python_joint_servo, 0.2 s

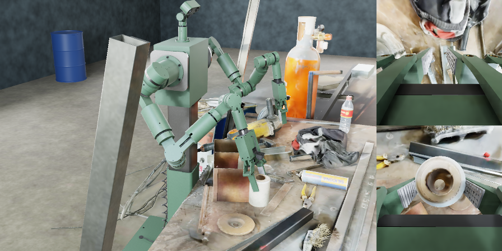R joints 134 -67 57 104 29 -113 -130, 534 -465 148, 36 -10 -93, -25 -97 0, 73. L joints -131 -106 134 -93 -9 129 -78, 536 220 191, 18 9 -98, 47 -88 0, 32. Torso joints 355. Base. Camera 716 -1846 892, -31 89 -34, 95 33 0
right.servo_j([2.341, -1.162, 0.993, 1.823, 0.499, -1.966, -2.266])
right.gripper.move(0.073)
left.servo_j([-2.279, -1.845, 2.343, -1.630, -0.151, 2.254, -1.359])
left.gripper.move(0.032)
torso.move(0.355)
base.move(0.000, 0.000, 0.000)

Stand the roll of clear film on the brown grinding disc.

right.servo_j([2.215, -1.111, 1.090, 1.919, 0.457, -1.979, -2.269])
right.gripper.move(0.067)
